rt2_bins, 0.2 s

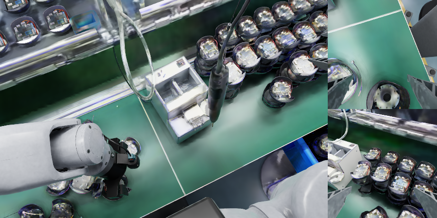R 253 -494 281, 69 41 -59, 50 -86 -1, 82. L 211 39 79, -19 -23 -95, -93 36 10, 76. Camera 94 -15 802, 32 -15 -94, -43 -90 0

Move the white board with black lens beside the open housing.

0 128 128 128 128 128 128 1 128 132 130 125 132 131 16
